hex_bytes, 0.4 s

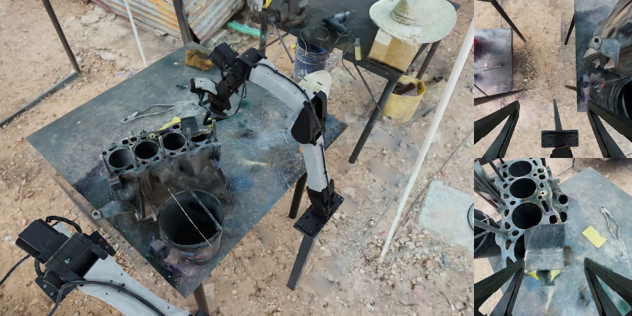R -107 764 806, -64 75 -15, -22 1 98, 90. L -355 744 285, -35 88 31, 66 0 75, 98. Camera 1052, 0 78 63, 100 0 0

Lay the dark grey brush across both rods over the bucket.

7FB7FF8058008047FD13C800800800800800800000
